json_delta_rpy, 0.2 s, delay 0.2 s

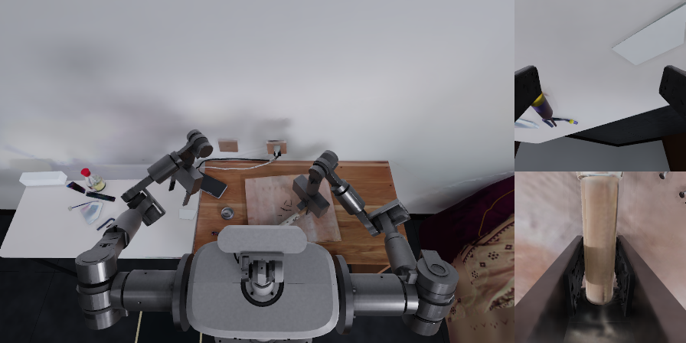R 411 -186 34, 0 -1 -100, 80 60 0, 20. L 452 371 77, -36 35 -87, -70 -71 0, 93. Camera -123 -4 1251, 51 3 -86, 2 -100 -2

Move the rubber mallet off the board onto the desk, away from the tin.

{"right": {"position": {"x": -0.3, "y": -0.6, "z": 5.9}, "grip": 0.00}, "left": {"grip": 1.00}}
